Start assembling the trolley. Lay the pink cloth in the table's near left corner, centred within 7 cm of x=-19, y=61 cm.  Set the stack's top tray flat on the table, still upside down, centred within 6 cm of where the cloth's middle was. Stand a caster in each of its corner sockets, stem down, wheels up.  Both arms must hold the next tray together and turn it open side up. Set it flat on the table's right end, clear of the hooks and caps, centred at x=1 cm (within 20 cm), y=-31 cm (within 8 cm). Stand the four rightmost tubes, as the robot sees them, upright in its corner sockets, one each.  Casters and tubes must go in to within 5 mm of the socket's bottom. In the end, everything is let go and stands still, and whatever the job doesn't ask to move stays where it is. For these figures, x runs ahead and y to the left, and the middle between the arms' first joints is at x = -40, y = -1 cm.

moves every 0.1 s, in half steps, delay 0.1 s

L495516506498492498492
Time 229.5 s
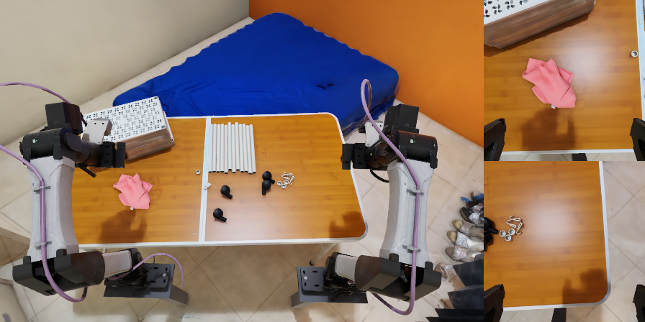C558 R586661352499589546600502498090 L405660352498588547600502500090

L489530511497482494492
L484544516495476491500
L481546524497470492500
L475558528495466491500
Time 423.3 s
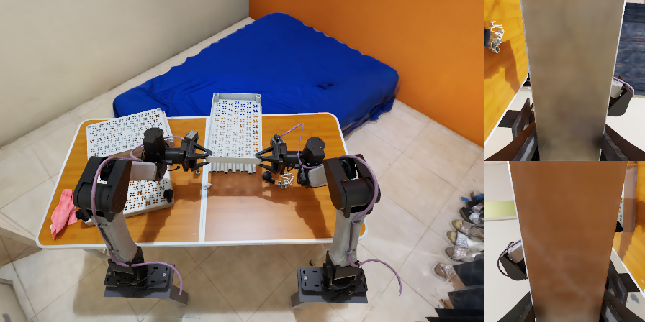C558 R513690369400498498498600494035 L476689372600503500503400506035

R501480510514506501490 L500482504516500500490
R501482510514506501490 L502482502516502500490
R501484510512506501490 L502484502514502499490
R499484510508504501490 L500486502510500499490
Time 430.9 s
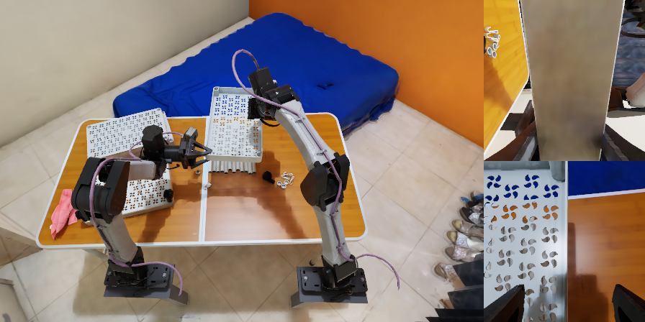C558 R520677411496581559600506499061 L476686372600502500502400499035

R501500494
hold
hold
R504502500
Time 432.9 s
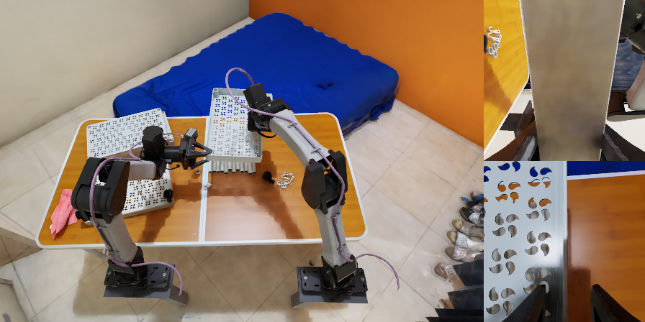C558 R519690409500583556600500499031 L476687372600503501503400501035

R499478494506500505500
R501478492506500505500
R501478490
R501478490
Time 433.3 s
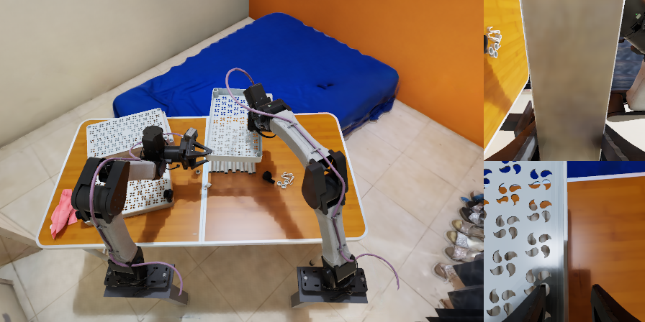C558 R519690409500582557600501499031 L476687372600503501503400501035

R501478492
R498480496
R496486498
R496494500
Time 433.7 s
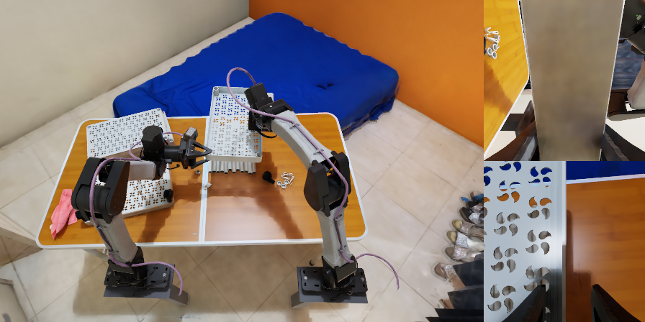C558 R519688408499582558600502499031 L476686372600502500502400499035

hold
hold
hold
R500500502500500500470
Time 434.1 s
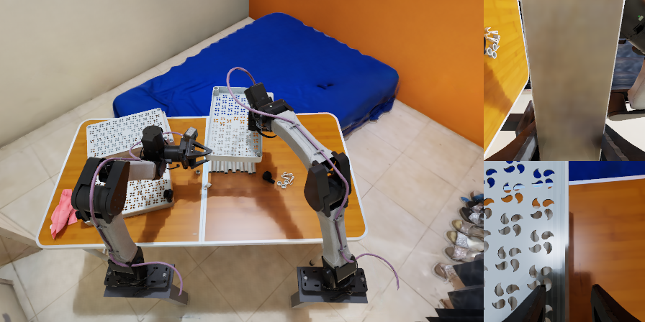C558 R519688408499581558600502499031 L476686372600502500502400498035

R500500500500500500470
R500500500500500500489
hold
hold
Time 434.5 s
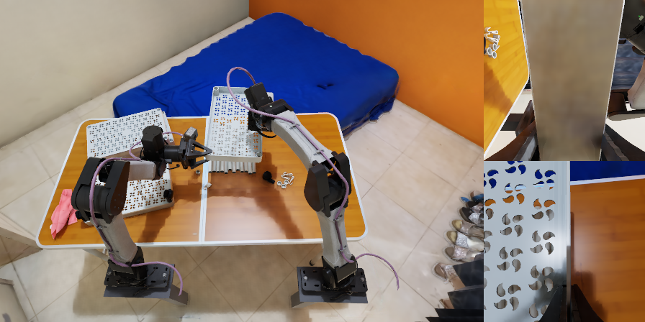C558 R519688408499581558600503499002 L476686372600502500502400498035

hold
hold
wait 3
L500502500498500500526
L500502500498500500526
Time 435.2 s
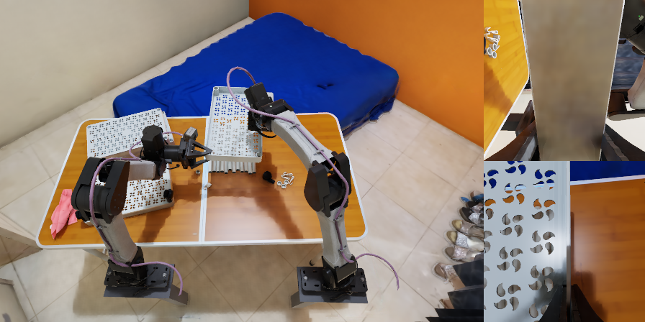C558 R519688408499581558600503498002 L476686372600502500502400498035

L500502500498500500523
R498496504 L500508498494500501500
R495492508 L500510496492500501500
R495492508 L500510496490500501500
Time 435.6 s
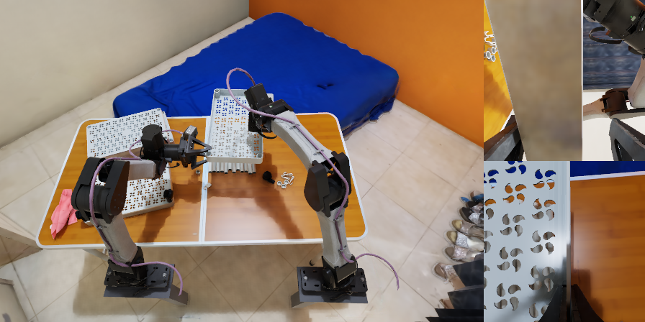C558 R520689407500582557600501499002 L476685373600502500502400495060

R495492508 L500508496490500501500
R495492508 L500508496492500501500
R495492508 L480508498492486499500
R495492506 L460506500494472499500
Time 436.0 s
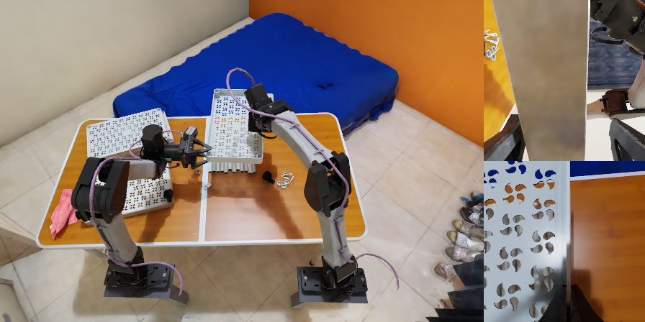C558 R520689407500582557600501499002 L476686372600502500502400497060

R525492507506496505499 L443502502496460500500
R556494508508490505499 L430484513506452501500
R564494505506490505499 L444474516512458499500
R579496496504490502499 L461478508520466504500
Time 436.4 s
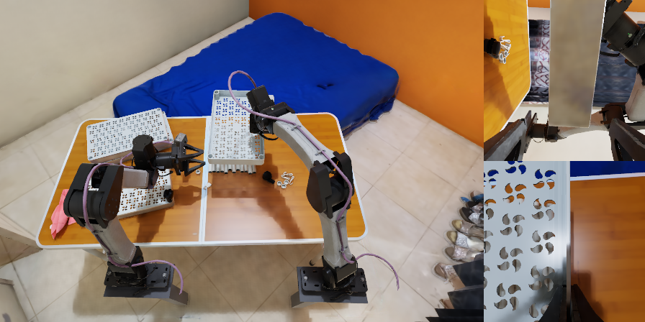C558 R522691407498582557600501501002 L468689371599503516503400504060

R575496492506490503499 L472484499523472510500
R571508477504488502499 L475488491529476515500
R567518471500486502499 L473490491530476521500
R569520473500488504499 L473502491526476525500
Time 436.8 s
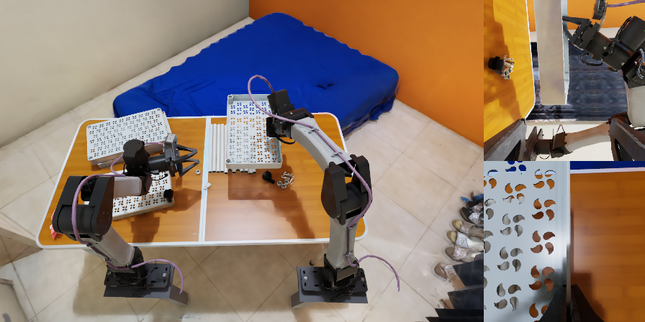C558 R536693404498582557600500503002 L464685370596505528506400494060

R571520473500488504499 L471510489523478527500
R573522471502490504499 L471516487521480528500
R571522471502490504499 L471520485521480530500
R567522471502488504499 L471520485519482530500
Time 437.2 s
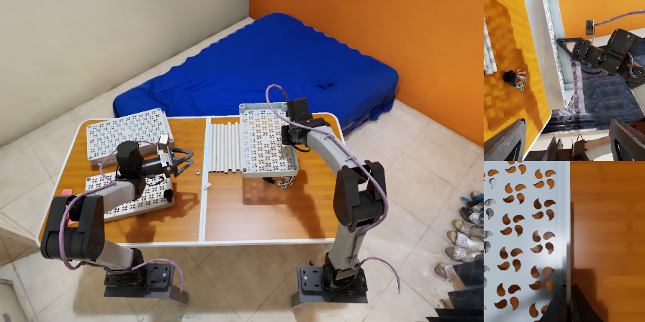C558 R547697400498583555600499506002 L461683367593510536517403483060

R567522471502490504499 L472520483519484532500
R568524469502490504499 L470520483517486534500
R568526469502490504499 L472520483516488536500
R568528469502492504499 L472520481516490538500
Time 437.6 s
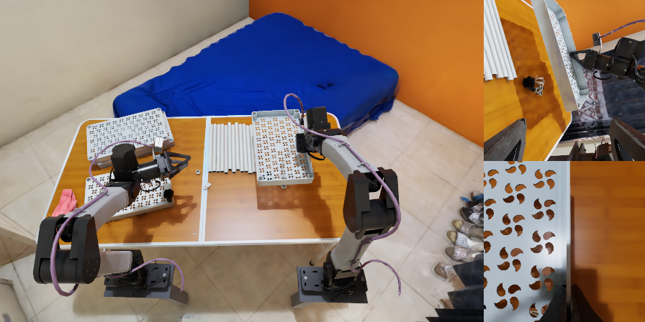C558 R560702396498584555600498507002 L457683364588518543531408475060

R568530469502492504499 L472516483516492538500
R566530467501492506499 L469512485516494538500
R564530466503492506499 L469506489516496540500
R564530466503492506499 L471504487516498540500
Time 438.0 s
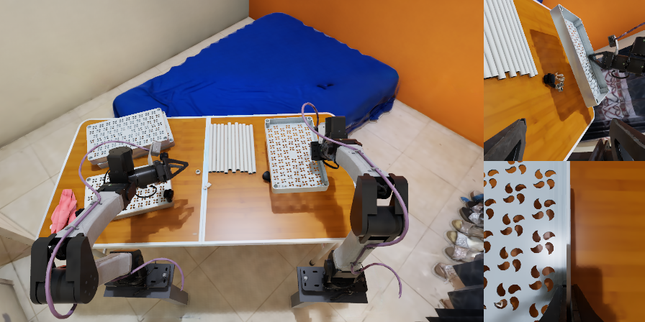C558 R575708390499584554600498506002 L454685360583530548548418469060

R562530466503492506499 L471504485516500540500
R562530466503494506499 L472506483514502540500
R562530466506494505499 L472506483514504542500
R560530464506494505499 L472504483512506541500
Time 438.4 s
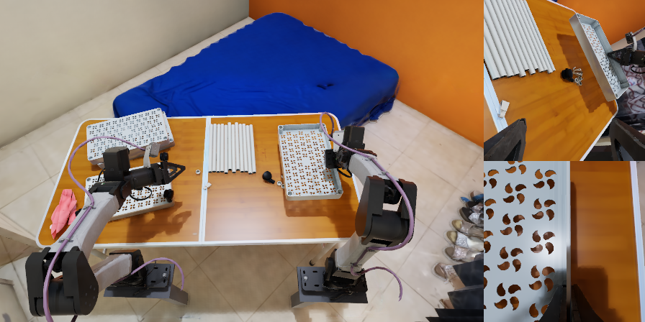C558 R588713386500584555600497505002 L450685358577540549561429463060

R562530466508496505499 L472504481512508539500
R564528468508496505499 L472504479512510539500
R559526472508496505499 L474506479510512537500
R534522479507494507499 L477504486507510529500
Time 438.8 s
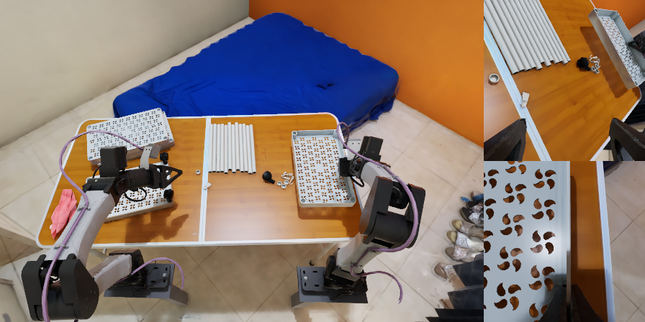C558 R601717381503582557600495501002 L448685355572551548570443457060

R514536479501494510499 L479502488505508527500
R498548478497494512499 L481502490506508523500
R495558473495494514499 L483502490506508521500
R493564471490496515499 L485500492504506519500
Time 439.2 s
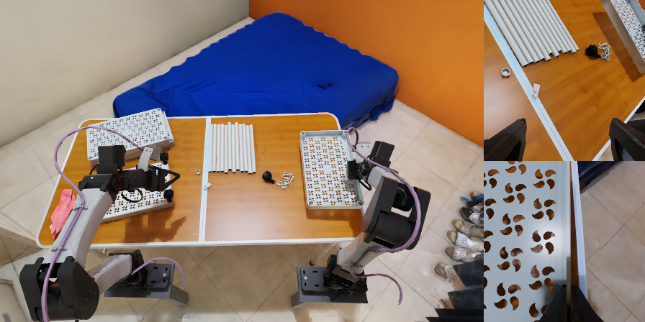C558 R607718380505580560600493500002 L446685353568557546573452452060

R495560469490498515499 L486500495504504517500
R493552475493498513499 L488498499505504515500
R490546477493498513499 L488498499505504513500
R488546477493498513499 L490496499503504510500
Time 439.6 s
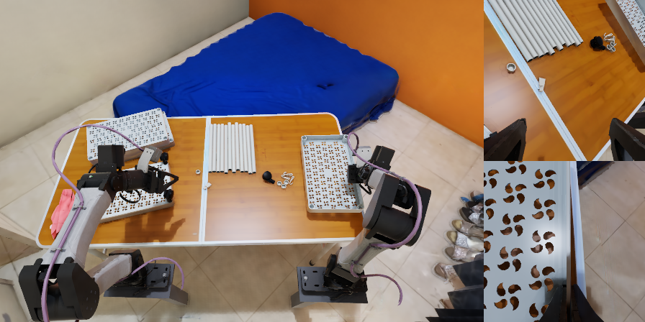C558 R609723378505580559600494499002 L445685351566561544574457449060

R491548475492498515499 L490496499503502510500
R491548471490498515499 L490496501503502510500
R489546473490498515499 L490498501503502508500
R485540474492496515499 L492496503503500506500
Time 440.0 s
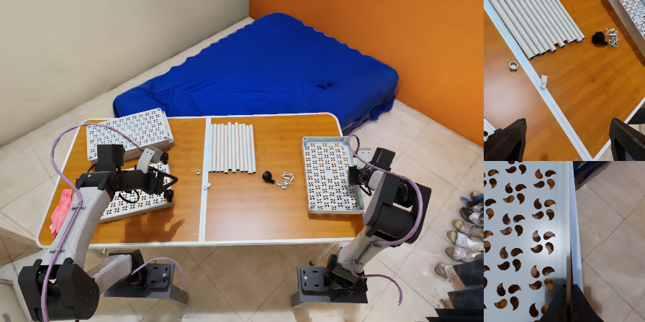C558 R611725378506581559600494498002 L444685351564563543575460447060

R480536476493496513499 L492496503
R480534476492496515499 L493496505
R480534476492496515499 L493496505
R480534478492496515499 L493494505
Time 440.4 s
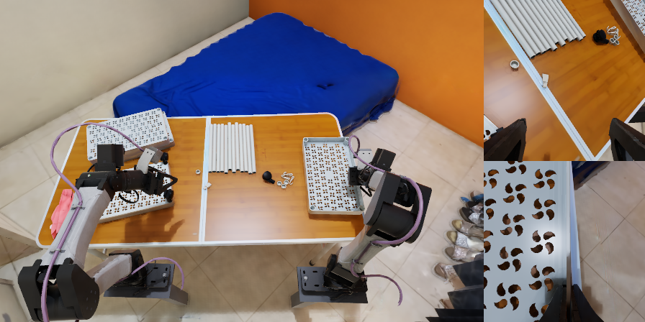C558 R611726377506581559600494498002 L444685351564564543575461447060

R482530480493496513499 L496496504
R485520486495498510499
R491508493
R494502495
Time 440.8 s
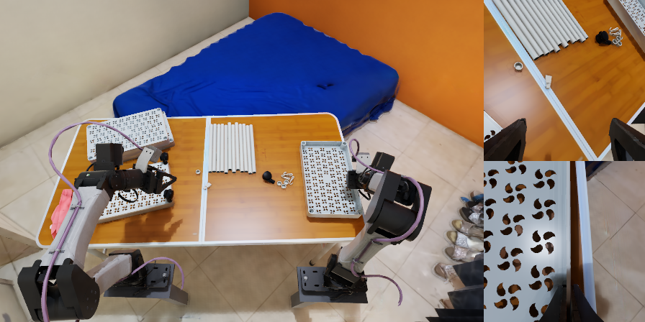C558 R609729375500582557600500500002 L443685351563564544576462447060

R498502496
R500502496
R500502496
hold
hold
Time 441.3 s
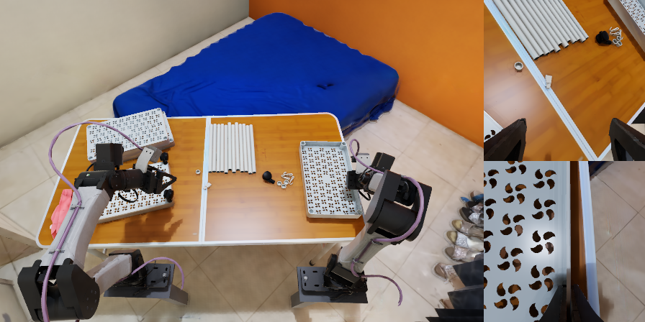C558 R608730375499582557600501500002 L443685351563564544576462447060

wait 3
R500504500
R500510500
R502516500
R502518504
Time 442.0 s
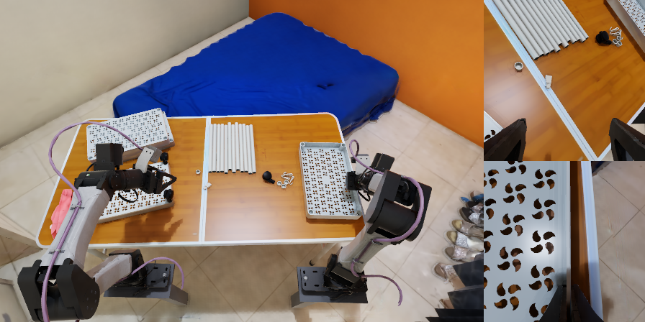C558 R608731374499583556600501500002 L443685351563564544576462447060

R503516506
R505512509
R505510511
R505512509
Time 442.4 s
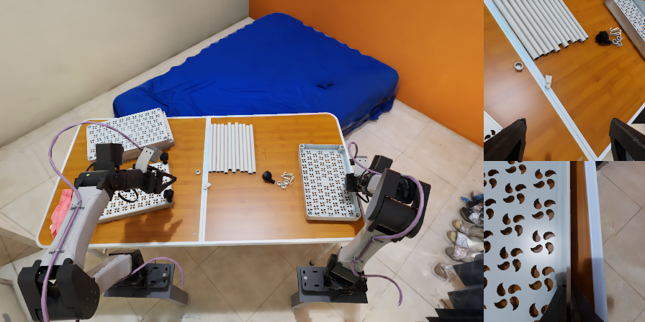C558 R608733374499583555600502500002 L443685351563564544576462447060

R504514504
R502516502
R502520500
R500522498
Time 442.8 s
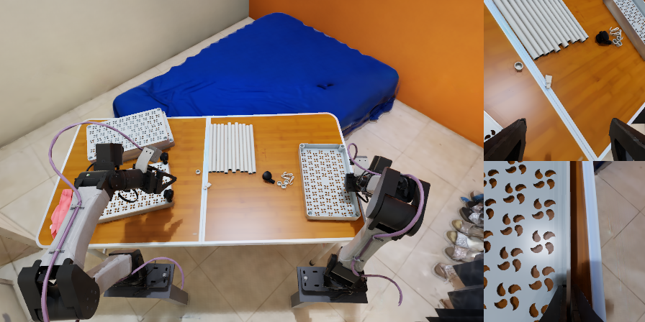C558 R608734375499582557600501500002 L443685351563564544576462447060

R500524496
R500500500500500500499
hold
hold
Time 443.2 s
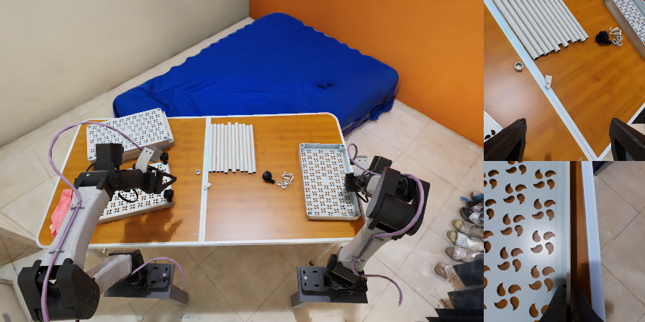C558 R608734375499582558600501500002 L443685351563564544576462447060

hold
R500502500500500500540 L512504505502510502500
R500502500500500500540 L521510512506518505500
R502502498500500500540 L528512519509526507500
R502502498498500498530 L534506524515530508500
R502490498498500498522 L547506533519538508500
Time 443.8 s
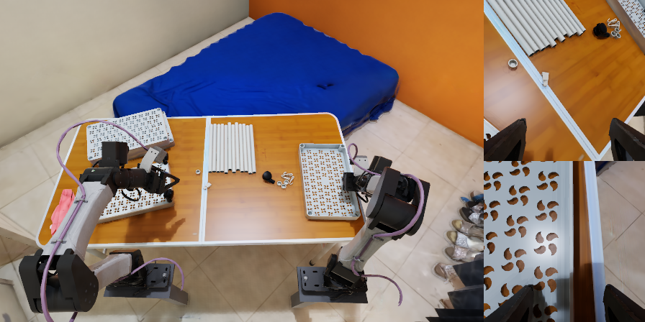C558 R608734375498581558600502500056 L446688352564566539573463442060

R502480498498500498507 L559512536521546508500
R502450498 L566520539521550508500
R504416500 L569522537521550506500
R507414507 L551510529520538504500
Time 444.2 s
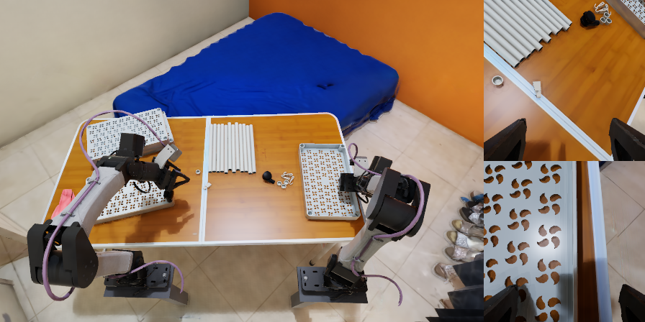C558 R607732374497583556600503500070 L454692357568568527560469427060

R507438507 L557510532520540502500
R502478498 L563514533520544502500
R499498492494500499500 L579524538520552502500
R500496496 L581530536518554502500
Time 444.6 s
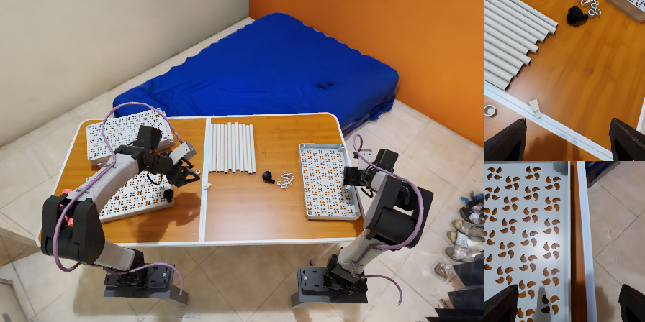C558 R608724375498581558600502500070 L463696362570569517545475414060

R504494498 L558518524516540500500
R504492500 L556516520514538499500
R504492502 L562520518514542499500
R506490503 L556518518510536499500
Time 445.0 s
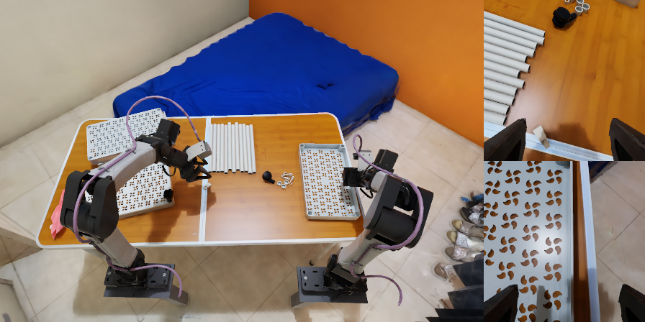C558 R607724374498582557600503500070 L473700367571570507527483405060

R506490505 L559530514506538499500
R506490505 L559534510504540498500
R504492504 L553526509504536498500
R502494502 L560532506502538498500
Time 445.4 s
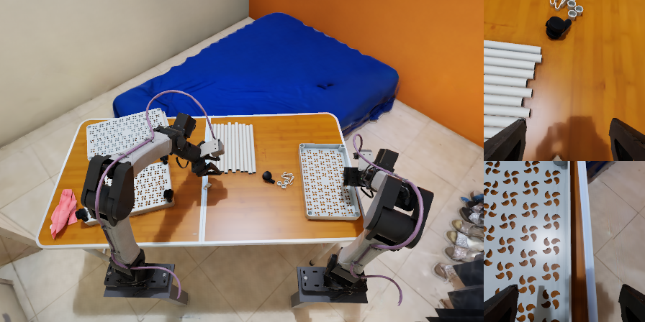C558 R608724375499582557600502500070 L482704373570571498509489401060

L562534504502542498500
L556528506502536498500
L560536502500538498500
L561538496496542500500
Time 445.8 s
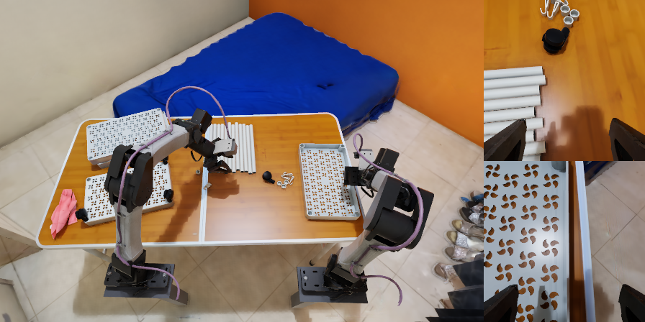C558 R608723375499582557600501500070 L492709377569572490492494401060

L554534500496536498500
L556538500496534498500
L553538497494532497500
L559536508496532496500
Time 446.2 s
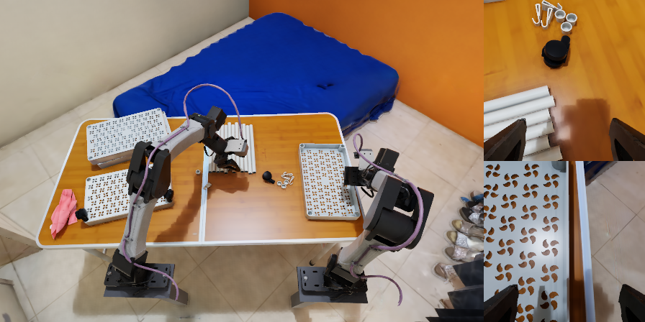C558 R608723375499582557600501500070 L502713382566572482475498403060

L541530494494524497500
L531534477490518499500
L525532470488512501500
L532532479492510497500
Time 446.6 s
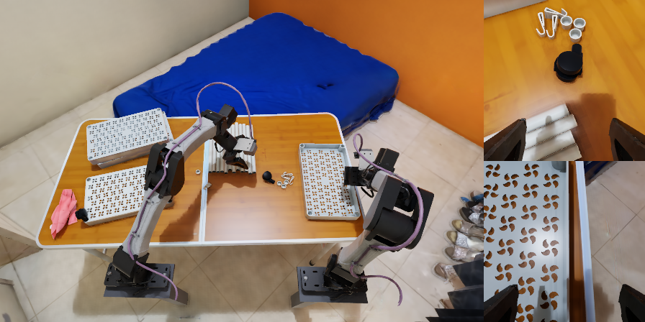C558 R608723375499582557600501500070 L509717385565572477465502406060

L532534481492508497500
L528534483492508497500
L525528489494506497500
L523524490494506497500
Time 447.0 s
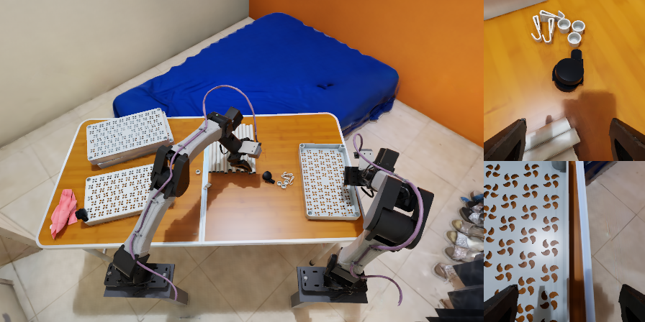C558 R608723375499582557600501500070 L513720384564572475463502407060

L521524488492504497500
L520526486492504497500
L518528484490504499500
L516526486492504499500
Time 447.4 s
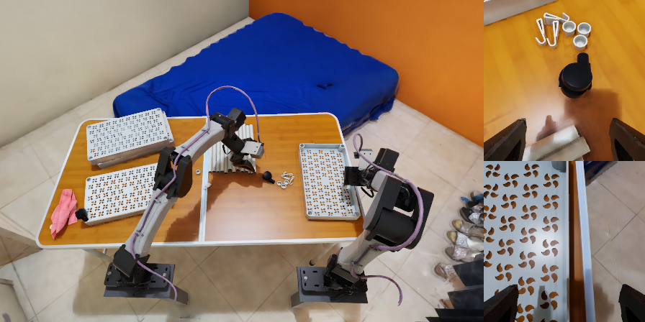C558 R608723375499582557600501500070 L516721385565572476461504408060

L512522485492504499500
L506520483490502499500
L506516483490502499500
L504518482490502499500
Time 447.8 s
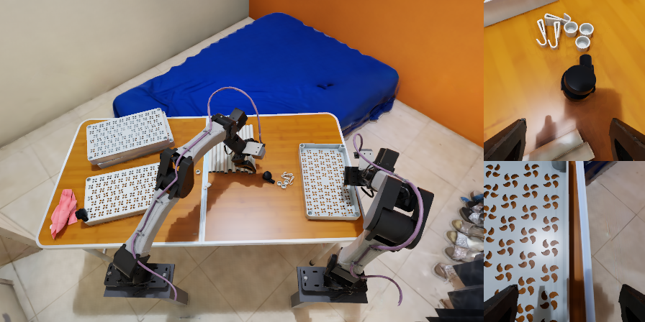C558 R608723375499582557600501500070 L517722385565572476461505408060

L504518482490502499500
L504518484490502499500
L503516486492502501500
L501514490494502501500
L499504494
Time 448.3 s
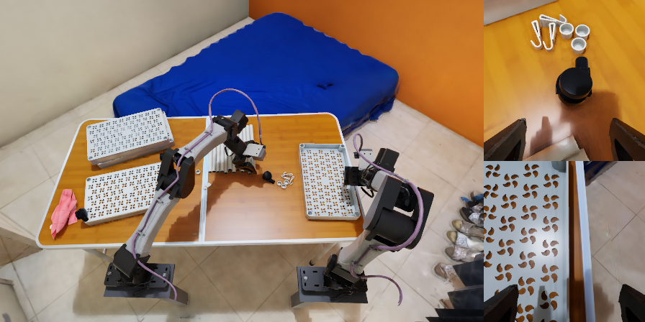C558 R608723375499582557600501500070 L518724384565571473460502408060

L500492500
L500488504
L500488504
L500490504
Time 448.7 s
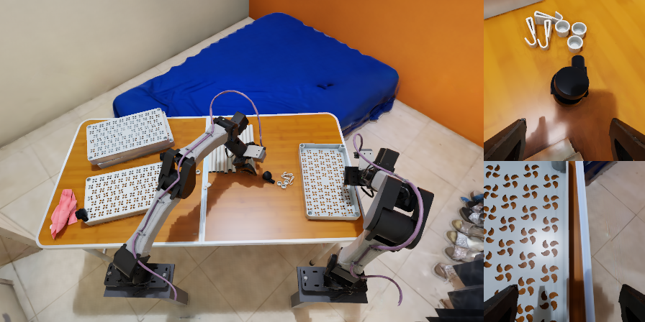C558 R608723375499582558600501500070 L518725383565571472460500409060

L500496502
L500496502
L500496504
L500496504
L500496502
hold
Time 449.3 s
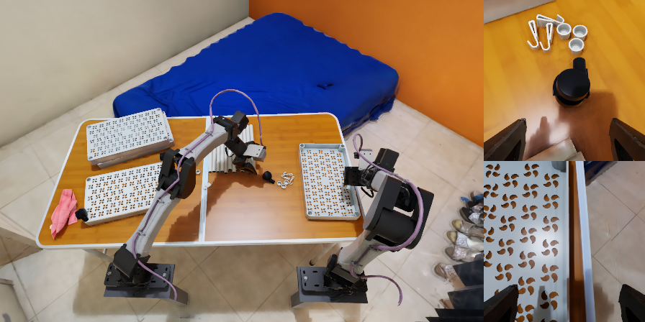C558 R608723375499582557600501500070 L518724383565571472459501409060

hold
hold
hold
hold
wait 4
